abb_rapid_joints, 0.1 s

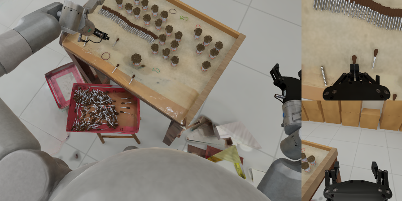R joints 11 11 0 -116 9 53 7, 568 -231 199, 95 15 -27, 16 -99 1, 69. L joints -94 68 112 -79 -114 47 20, 516 460 38, 41 3 -91, 7 -100 0, 2. Camera 114 41 791, 29 13 -95, 42 -91 0
T_ROB_R: MoveAbsJ [11.4,11.2,0.2,-116.0,9.3,52.7,7.3], vmax, fine, tool0;
T_ROB_R: g_MoveTo 69.4;
T_ROB_L: MoveAbsJ [-94.1,68.2,111.9,-79.3,-113.7,46.9,20.1], vmax, fine, tool0;
T_ROB_L: g_MoveTo 1.6;

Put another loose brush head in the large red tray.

T_ROB_L: MoveAbsJ [-95.3,69.4,111.5,-80.7,-114.1,47.3,21.0], vmax, fine, tool0;
T_ROB_L: g_MoveTo 0.0;
